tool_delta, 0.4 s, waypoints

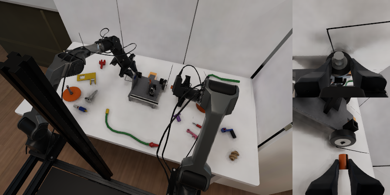R 155 761 596, -47 53 71, 27 -67 69, 20. L -71 754 692, 46 88 -12, 35 -5 93, 38. Camera 799, 0 82 57, 100 0 0

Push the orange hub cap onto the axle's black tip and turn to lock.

R500500500500500500480 L501496503503501499462
